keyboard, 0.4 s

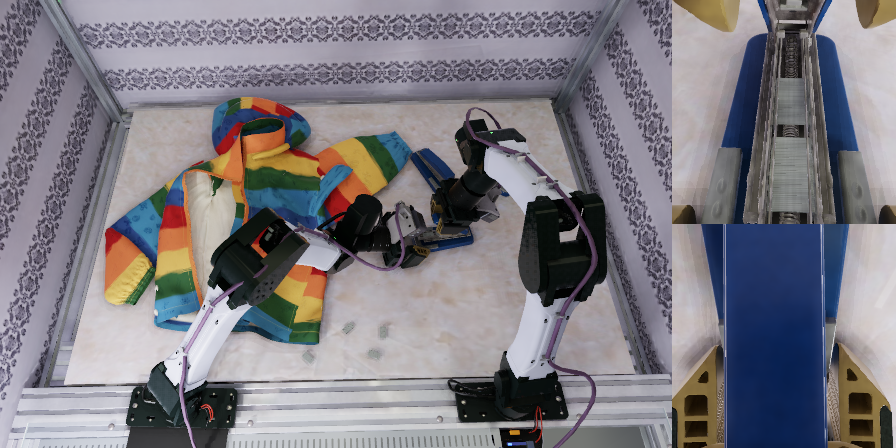R 203 875 498, -34 94 -8, 20 -1 -98, 25. L 174 942 494, 91 37 18, 19 -1 -98, 59. Camera 953, -1 87 49, 100 1 0

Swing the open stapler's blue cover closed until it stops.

R> a5 f23 s2 x3 L> x15
